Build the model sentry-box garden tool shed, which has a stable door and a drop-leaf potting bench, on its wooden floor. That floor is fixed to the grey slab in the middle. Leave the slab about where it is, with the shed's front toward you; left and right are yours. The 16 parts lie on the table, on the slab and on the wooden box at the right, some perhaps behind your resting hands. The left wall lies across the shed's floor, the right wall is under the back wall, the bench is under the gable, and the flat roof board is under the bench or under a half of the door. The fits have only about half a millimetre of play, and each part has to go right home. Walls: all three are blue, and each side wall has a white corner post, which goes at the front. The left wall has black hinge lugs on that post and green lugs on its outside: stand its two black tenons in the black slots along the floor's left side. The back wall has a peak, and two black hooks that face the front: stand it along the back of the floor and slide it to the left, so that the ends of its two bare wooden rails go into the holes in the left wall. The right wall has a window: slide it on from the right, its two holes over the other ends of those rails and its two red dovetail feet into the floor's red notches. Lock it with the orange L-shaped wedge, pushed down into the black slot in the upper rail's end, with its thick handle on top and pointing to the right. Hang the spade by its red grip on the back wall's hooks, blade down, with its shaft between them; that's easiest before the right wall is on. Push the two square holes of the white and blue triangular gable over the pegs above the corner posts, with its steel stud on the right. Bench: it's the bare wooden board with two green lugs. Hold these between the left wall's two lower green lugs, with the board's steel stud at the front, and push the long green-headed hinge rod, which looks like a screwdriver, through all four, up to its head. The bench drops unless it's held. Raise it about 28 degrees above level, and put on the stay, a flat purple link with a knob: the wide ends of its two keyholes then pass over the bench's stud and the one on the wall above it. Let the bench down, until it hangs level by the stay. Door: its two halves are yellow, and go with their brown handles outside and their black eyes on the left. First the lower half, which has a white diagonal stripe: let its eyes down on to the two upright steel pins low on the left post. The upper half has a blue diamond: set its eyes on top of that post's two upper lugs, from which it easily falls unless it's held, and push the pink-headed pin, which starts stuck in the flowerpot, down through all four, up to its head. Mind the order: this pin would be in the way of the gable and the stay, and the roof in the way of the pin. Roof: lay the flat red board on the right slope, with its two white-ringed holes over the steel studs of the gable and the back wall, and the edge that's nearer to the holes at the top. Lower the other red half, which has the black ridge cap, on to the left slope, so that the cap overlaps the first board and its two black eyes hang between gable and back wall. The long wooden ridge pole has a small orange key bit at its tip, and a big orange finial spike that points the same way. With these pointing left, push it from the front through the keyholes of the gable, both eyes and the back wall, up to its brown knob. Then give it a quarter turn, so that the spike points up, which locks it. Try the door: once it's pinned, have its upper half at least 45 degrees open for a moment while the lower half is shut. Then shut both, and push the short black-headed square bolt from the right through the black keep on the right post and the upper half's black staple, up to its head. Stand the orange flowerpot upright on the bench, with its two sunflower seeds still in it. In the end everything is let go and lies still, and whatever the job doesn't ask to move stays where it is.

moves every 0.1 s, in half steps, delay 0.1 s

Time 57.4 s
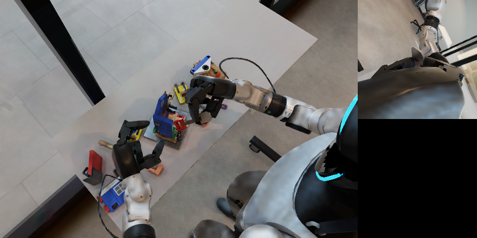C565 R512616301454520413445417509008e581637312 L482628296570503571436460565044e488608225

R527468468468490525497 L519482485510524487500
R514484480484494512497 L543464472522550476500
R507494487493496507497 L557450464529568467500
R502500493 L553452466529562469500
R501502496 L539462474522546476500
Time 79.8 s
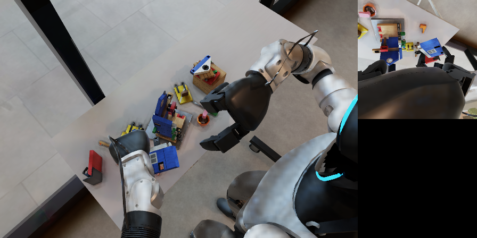C565 R518607292447585498477483404093e575607333 L482636286534594491484515598066e486592227

R493500507 L601406544499554465490
R494498506 L597408543499552465490
R496498504 L570426532500538472490
R496498504 L553446524502530479490
R497498503 L528470512500514489490
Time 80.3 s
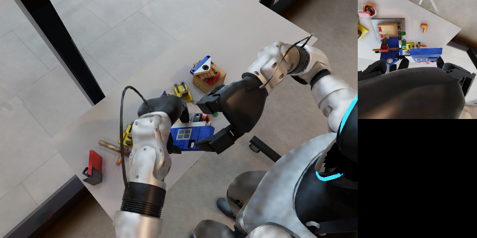C565 R517608292447585500476484404093e574607333 L500618295549584475523515596066e485588236

R497498503 L514484506500508494490
L506494503
L504496504
L506496506
L506496503
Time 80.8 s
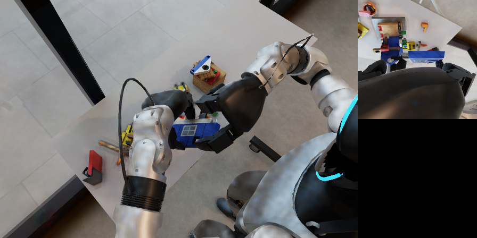C565 R517608293447585500475485404093e574607333 L502615296550582472527515595066e485587238

L504496501
hold
hold
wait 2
R497506500
R496514501497500500500
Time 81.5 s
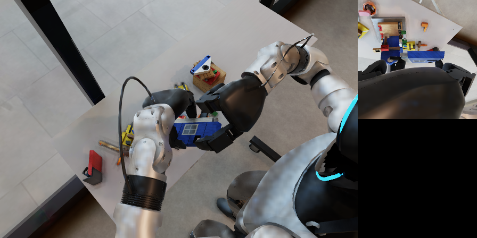C565 R517608293446584500475484404093e574608333 L503615296550582473528514595066e485587238

R493526498
R492536497
R493536496
R494530497
R499518499
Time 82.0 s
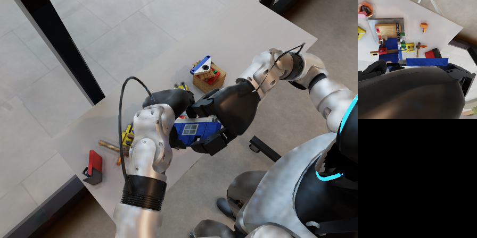C565 R515613293446584499475483405093e574611332 L503615296550582472528514595066e485587238

R500510497
R503506497499498499471
R501506499499498499471
R501504499499498499478
R503504497499498499478
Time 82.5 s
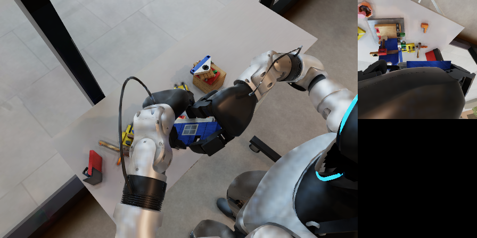C565 R514614293446584500474483405092e574612331 L503615296550582472528515595066e485587238

R503504497499498499478
R503504497
R501504499
hold
hold
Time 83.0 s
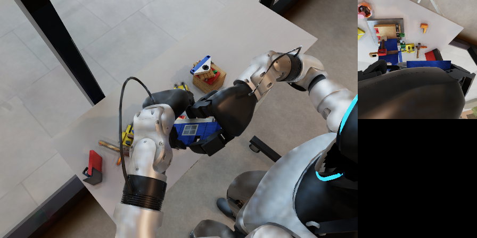C565 R514614293446584499475482405092e574612331 L503615296550582472528515595066e485587238

hold
L500498503503500500532
L500498503503500500532
L500500500501500501524
R497492503 L497504497497498500515
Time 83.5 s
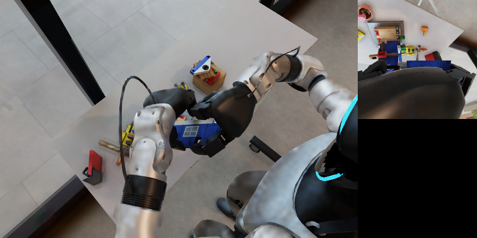C565 R515616293447585498475483405092e574613331 L503614297550582473529513595079e485587238

R497492503 L497504497497498500510
R499494501 L496502499497498500507
R499494501 L496502499497498500506
R499496501 L499502499500498500505
hold
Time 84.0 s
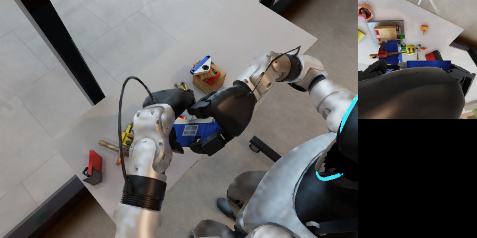C565 R515615293447585498474482405092e574613331 L503615297550582473529514595087e485587238

L499494501
L497486503
L490470510
L484458515504498501500
L457472530515492510500
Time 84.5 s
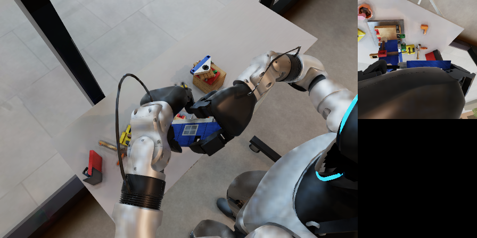C565 R515615293447585499474482405091e575612331 L502612297550582473528514595088e486587238

L436494540522486517500
R513498513496506496490 L410532542531486532470
R524498527492514494490 L395562538532486539470
R546500559480528486490 L399594519528494543460
R559502579472540483490 L409606507525502543469
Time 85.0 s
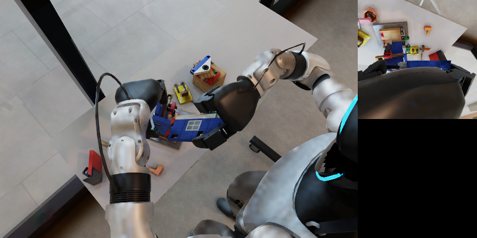C565 R517615297449586500468481407091e579611331 L486617304537593494517500599066e485590239

R561506594464550480490 L432618485518512538466
R552506591459552481490 L451624472511518534477
R534510590459556481490 L474628456502524526487
R524518591459560478490 L488628450498528518500
R507532582459560478490 L501622443497528511500
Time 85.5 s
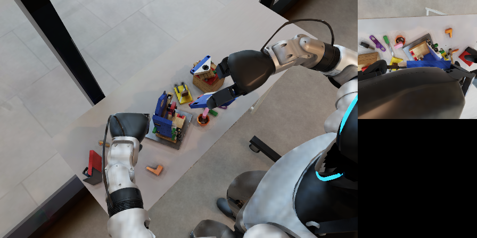C565 R528618316464593493432469434091e597608329 L474644298514599501526495596027e485601237

R497542578459562475490 L510618441494528506500
R479554568458562474490 L509588449494522503500
R469568560457562470490 L511564465496518501500
R452578552458562471490 L506534477496510501500
R443586547460564470490 L503516489
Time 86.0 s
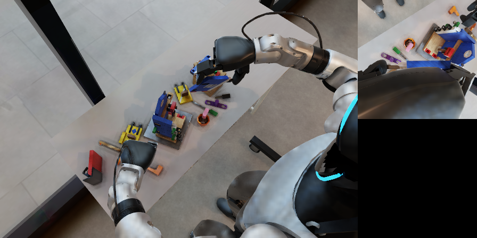C565 R522626331474594477407469482091e594612328 L476664289511599496541499591026e487609238

R430596540462562467490 L503504494
R420600533462560467490 L501504496
R430588523472552471490 L504502499
R440576510479540476490 L503502497
R469548508492524483490 L504502499
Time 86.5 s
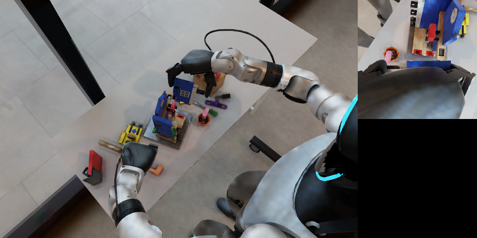C565 R504644337478588458404489528091e574621327 L476665288510599495542500591026e487610238

R482528501499512490490
R497510503504504496490
hold
R497498500506498500490
R497498500506498500490
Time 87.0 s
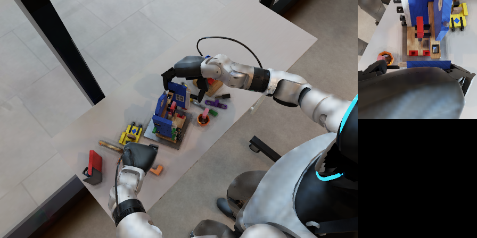C565 R500649337479588456407496536091e569622326 L476665288510599495543500590026e487610238

R499498499506498500490
hold
R499496499
hold
hold
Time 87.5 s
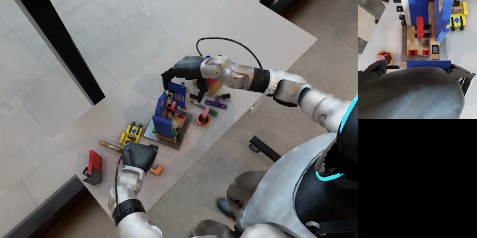C565 R500649337480588458407495536091e568622325 L476665288510599495543500590026e487610238

R500498500
R500498497497498500490
R499500493
R496500487
R495500486
R495502483
R495502483
R496502482
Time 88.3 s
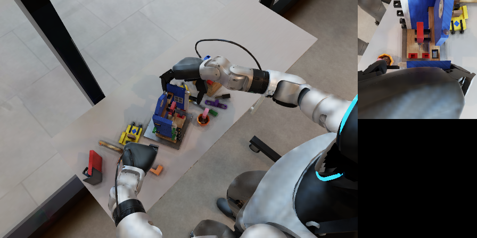C565 R499648335480588457407495535091e568622325 L476666287510599495543500590026e487610238

R498502480500502500490
R499504482
R497506483
R497506486
R497504489
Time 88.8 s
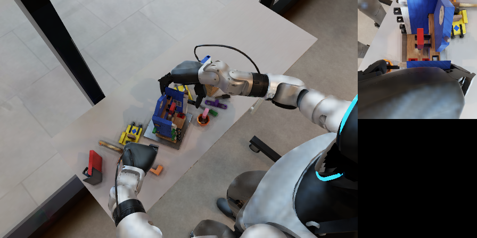C565 R498648332479588458407495536091e567623324 L476666287510599495543500590026e487610238

R497504489
R497506489
R499504487
R497504483
R495504480
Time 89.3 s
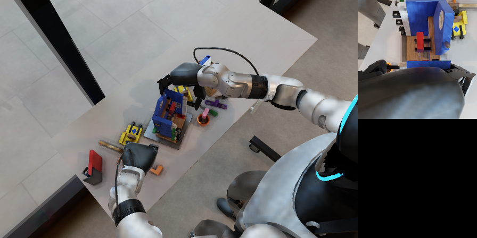C565 R498648331479589459407495537091e567624324 L476666287510599495543500590026e487610238

R495504483
R499504487
R500504492
R500502494
R500504494
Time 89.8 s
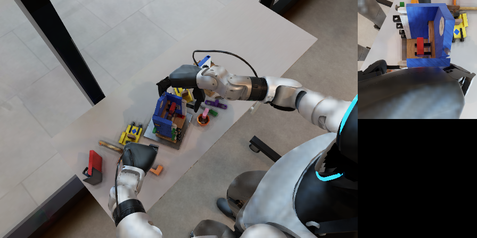C565 R497648329479589459407495537091e566624323 L476666287510599495543500590026e487610238

R500504494
R500504494
R500502497
R500502497
R500502497
R500500500
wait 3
R499502496489500503490
R499502490479500507490
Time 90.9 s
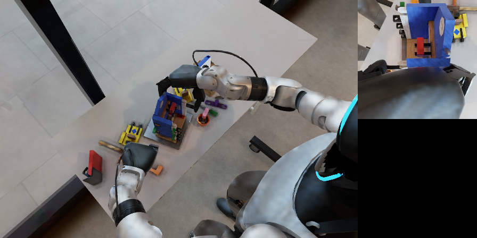C565 R497648329479588458407495536091e566624323 L476666287510599495543500590026e487610238

R499502493481500507490
R499498496490500504490
hold
hold
hold
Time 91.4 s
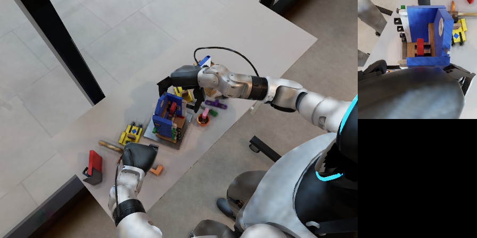C565 R497648329476584452407495537091e567625323 L476666287510599495543500590026e487610238

hold
hold
R499500499500500500514
R499500499500500500511
R499500499500500500508
hold
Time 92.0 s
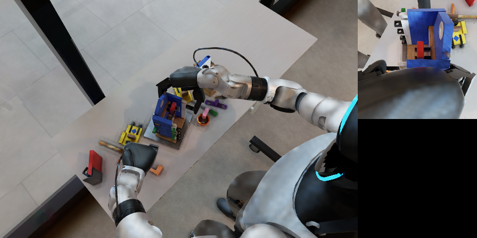C565 R497648328476583450407495536092e567625323 L476666287510599495543500590026e487610238

R503502509
R504500507
R505494511
R505486514
R507470524
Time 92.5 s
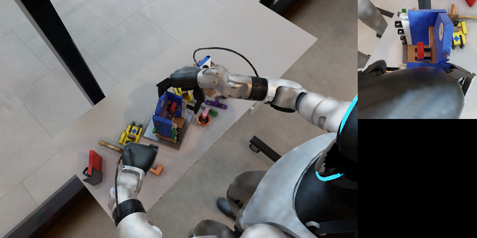C565 R497648328476583450407496536093e567624323 L476666287510599495543500590026e487610238

R508452534
R503430552500502500500
R499418559499502496500
R493426576497506489460
R491442586496508482460
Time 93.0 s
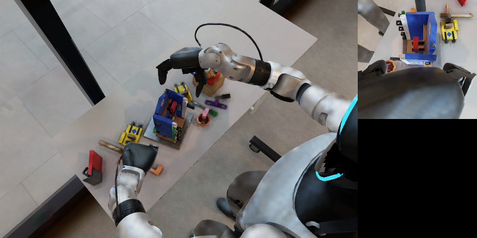C565 R498636337478585451407497537090e565617327 L476666287510599495543500590026e487610238

R493504565495510474460
R498558535495506472460
R507598504496506473460
R507600487500504480460
R505592476502502487469
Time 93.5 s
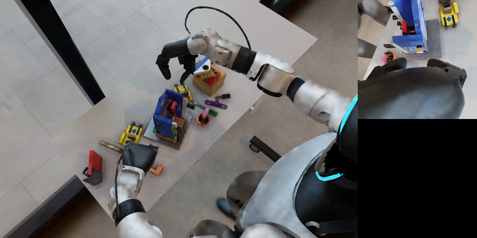C565 R495642345491585448409514540027e555611325 L476666287510599495543500590026e487610238

R505586470502500490483
R503566475504502493500
R499548473503502494500
R496526482
R495510486
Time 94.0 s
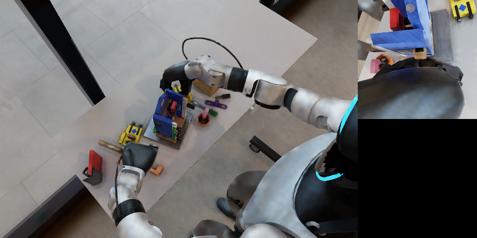C565 R496658338496585448411520541000e554618321 L476666287510599495543500590026e487610238

R499504496
hold
hold
hold
hold
R501500501504498499500
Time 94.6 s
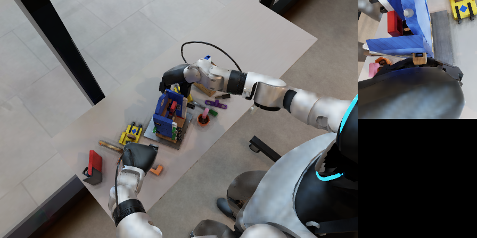C565 R495659337496586448411520541000e554619321 L476666287510599495543500590026e487610238

R501500501
R501500496
R499500493
R497500491
R496500490
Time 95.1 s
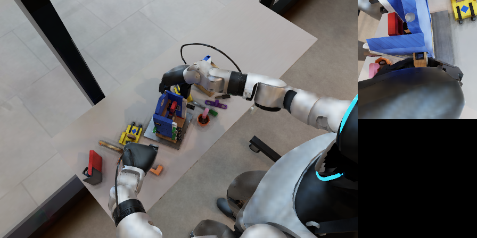C565 R495659336496586450411520541000e555619321 L476666287510599495543500590026e487610238

R499500493
hold
hold
hold
hold
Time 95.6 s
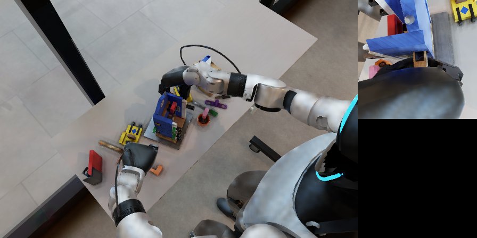C565 R495659335496587450411520541000e555619321 L476666287510599495543500590026e487610238

hold
R503498506 L500512500
R504496513 L500522500
R508486526503498500500 L500536497
R508474540506500503500 L500546494
R505454543510496510500 L499538496
R502440540511492517500 L497526494
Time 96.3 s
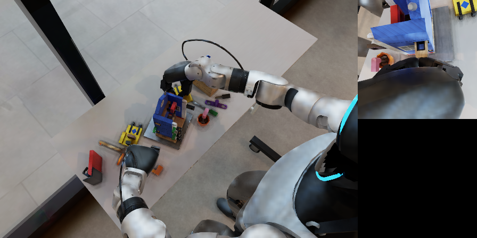C565 R497657339497588452410519540000e556618323 L477671288511599496542499591026e489613240

R504420538518484530514 L497518494499500501487
R502406534523476539509 L499518496499502501487
R514388529533468549517 L500512497499502501488
R522376523539460554515 L499508496499502501494
R538366508546452559523 L501504496497502500489
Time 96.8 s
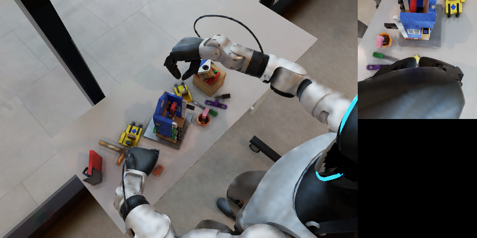C565 R501640349483593468404492528006e567614329 L476675288511599496542499591012e490616243

R544364485550444557520 L501504496497502500491
R555382447551434550520 L503504497
R562390426553428546515 L501502499
R563424401547424535511 L500498497
R563450398542428526508 L500492497
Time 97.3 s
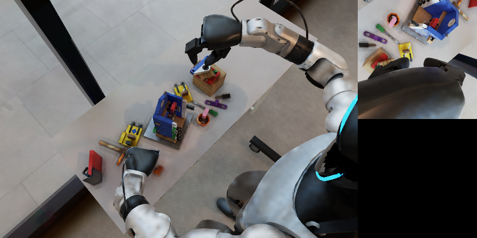C565 R515618341461592490412460474025e587610331 L476675288511599496542499591006e490616243

R547472413528444517506 L501480499
R536482440520462512505 L499466501
R517486472508482509505 L503470509
R507486493504494507505 L500482508
R501486504500500506500 L501492510
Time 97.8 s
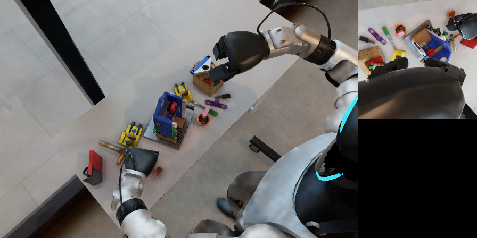C565 R525616326457590491431461439028e596607330 L477672286510599493543501590006e489613240

R500488506 L496492507
R500488506 L496492507
R500488508499504504500 L498492507
R500490506 L500494506
R500494506 L499496504
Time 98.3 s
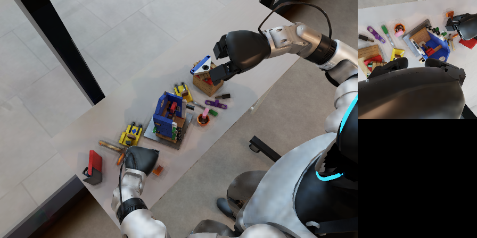C565 R525615326456589492432460439029e596607330 L477671287511599494543500590006e488613240

hold
hold
hold
hold
R489502488 L501492501
R476504478 L501482501501498499498
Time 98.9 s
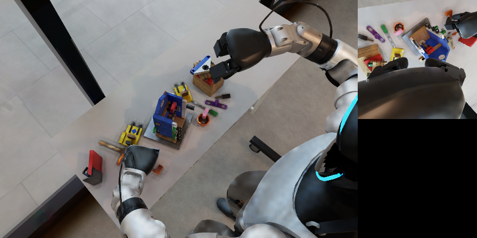C565 R525614326455589491431459440029e595607330 L476670287511599495543500590006e488612240

R450508454504502501496 L513452513509494486498
R432514438507504502500 L521426522516488473498
R422516428507504502500 L533400537525480454498
R425516434507504502500 L549388548529476441498
R443514452507504499500 L556386558535474433498
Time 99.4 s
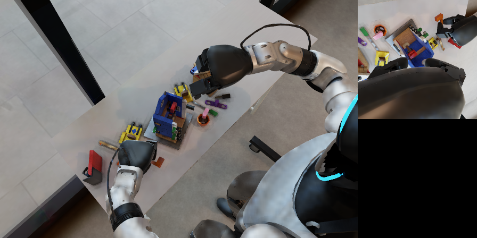C565 R512615315452587492432457440029e586613330 L478657290527596506532486594006e487608235

R462512467507504499500 L553388557538470430498
R483508486507502499500 L554402559538470427498
R492502491 L553412557538468427498
R497500494 L550430557538470430498
R497498494 L549444556535470433498
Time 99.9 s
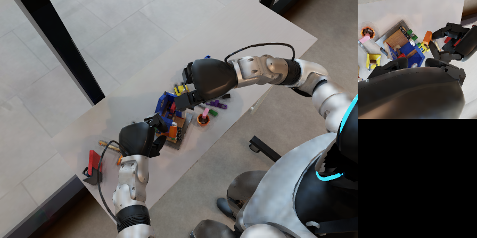C565 R506617310453588494430459441029e579617330 L488637302565565539493453588006e487607232

R499498496 L539462543528478448498
R499498496 L524474530520482464498
R499500496 L512486516512492480498
L506492506506496492498
L503496500
